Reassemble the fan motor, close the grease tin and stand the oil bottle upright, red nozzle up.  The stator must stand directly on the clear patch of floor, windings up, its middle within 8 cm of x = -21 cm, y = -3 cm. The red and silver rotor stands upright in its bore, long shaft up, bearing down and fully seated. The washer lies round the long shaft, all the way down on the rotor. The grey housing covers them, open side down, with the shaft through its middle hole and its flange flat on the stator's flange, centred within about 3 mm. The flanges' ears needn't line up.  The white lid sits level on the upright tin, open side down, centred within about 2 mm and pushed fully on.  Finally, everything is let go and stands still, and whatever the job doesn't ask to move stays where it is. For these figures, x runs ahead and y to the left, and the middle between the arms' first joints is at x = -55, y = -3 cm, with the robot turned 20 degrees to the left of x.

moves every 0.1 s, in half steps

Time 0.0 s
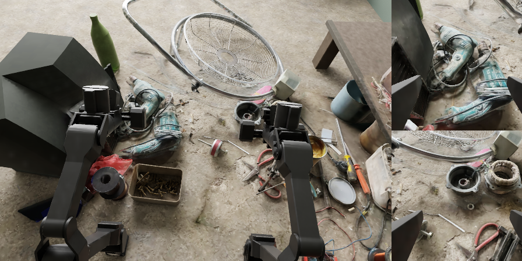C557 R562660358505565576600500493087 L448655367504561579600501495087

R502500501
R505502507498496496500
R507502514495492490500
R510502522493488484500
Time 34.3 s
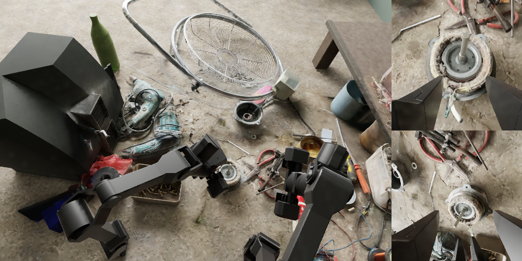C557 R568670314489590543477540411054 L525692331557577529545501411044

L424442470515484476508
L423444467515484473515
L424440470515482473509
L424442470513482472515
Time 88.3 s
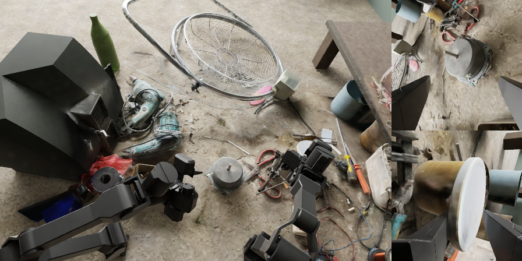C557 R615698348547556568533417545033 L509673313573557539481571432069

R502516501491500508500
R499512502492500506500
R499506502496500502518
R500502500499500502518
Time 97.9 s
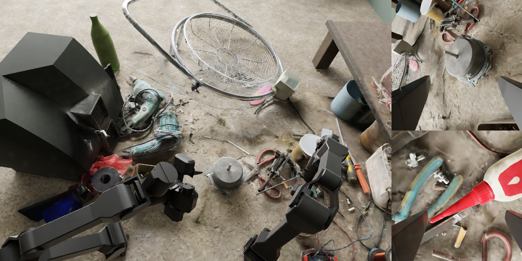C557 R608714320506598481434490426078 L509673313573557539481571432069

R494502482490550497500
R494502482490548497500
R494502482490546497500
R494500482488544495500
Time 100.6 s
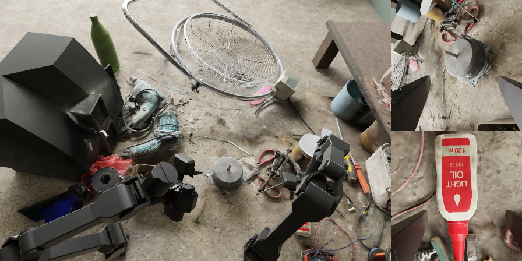C557 R604714308489588454402499521078 L509673313573557539481571432069

R506520487
R506520487500498500500
R504520485
R503520487
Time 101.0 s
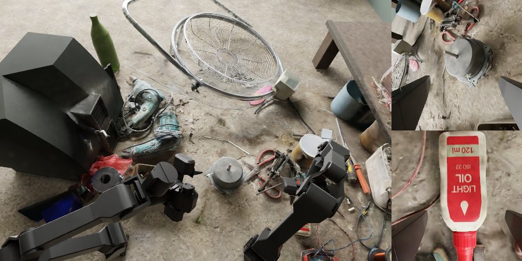C557 R605718305490588454402499521078 L509673313573557539481571432069

R500520487
R499520489
R499520489
R499520489
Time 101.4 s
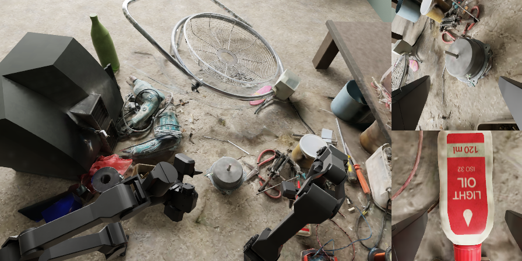C557 R605721303490588454402499521078 L509673313573557539481571432069

R499520489500498500494
R496522489500498500494
R498512493500500500488
R498504499500500500488
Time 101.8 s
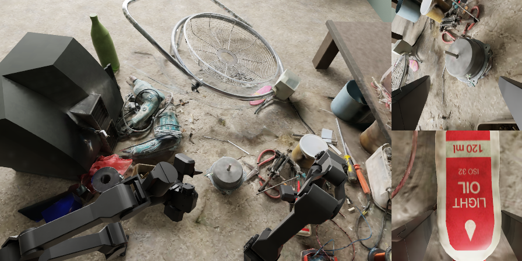C557 R605725301490588454402499520059 L509673313573557539481571432069

R502500501500500500488
R500502500500500500488
R500502500500500500488
R498500499500500500488
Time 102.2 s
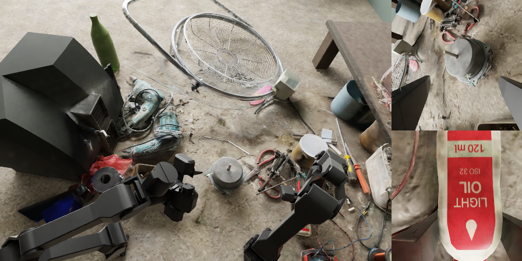C557 R605725301490588454402500520049 L509673313573557539481571432069

R500500500500500500488
R498500499500500500488
R500500500500500500488
R500502500500500500494
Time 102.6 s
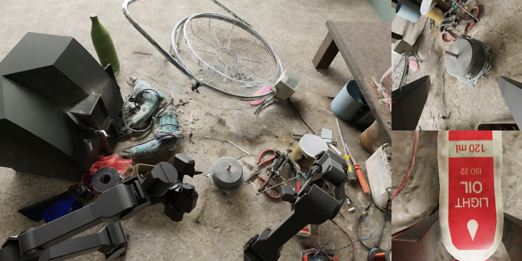C557 R605725301490588454402500520047 L509673313573557539481571432069

R502500501500500500494
R498478490500500500494
R496456483500500500504
R495444478
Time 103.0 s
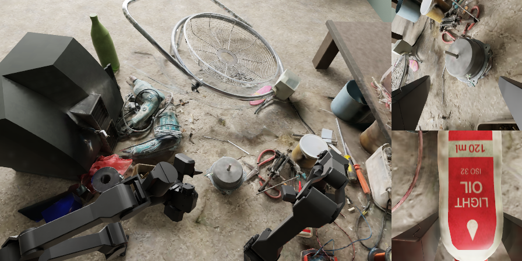C557 R604719299490588454402499520047 L509673313573557539481571432069

R495444472
R497466482
R501488493
hold
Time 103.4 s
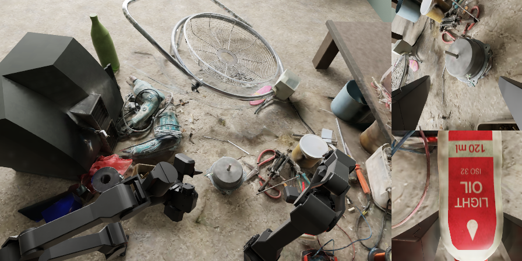C557 R604714296490588454402499520047 L509673313573557539481571432069

hold
hold
R502496501512508492490
R502494504524514484490
R502492504530518480490
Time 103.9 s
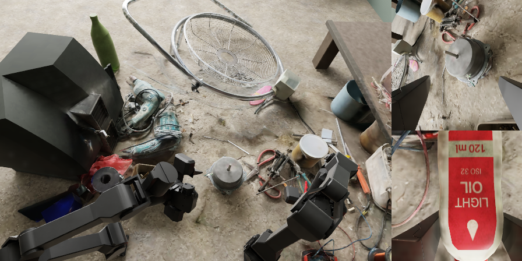C557 R604713297494593464403503526047 L509673313573557539481571432069

R502492504528520479490
R500494503528520482490
R502494504530520480490
R500494503530518480490
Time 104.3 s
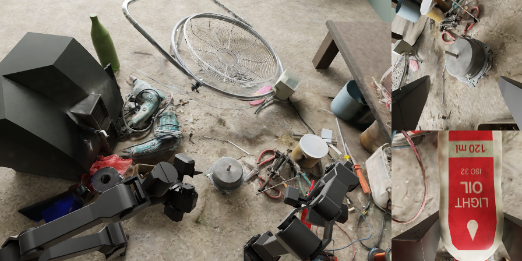C557 R604712297503598483409509540047 L509673313573557539481571432069

R502492504530518480490
R502492504531518482490
R503492503531516482490
R502492501531516482490
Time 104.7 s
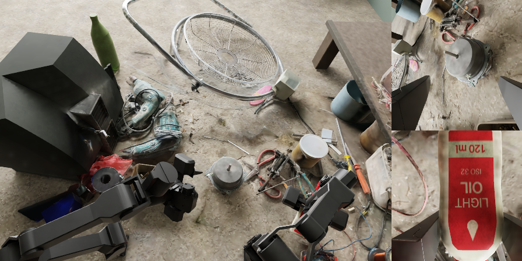C557 R604710298513599500415511551047 L509673313573557539481571432069

R502490501530516480490
R502490504531514479490
R502490504531514479490
R500490503531514479490
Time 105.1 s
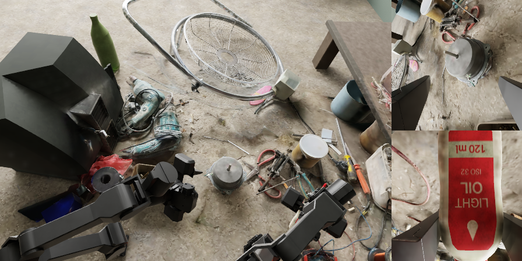C557 R605708299530593520423511563047 L509673313573557539481571432069

R503490503532514480490
R503490503532512480490
R502488504532510477490
R502488504532510477490
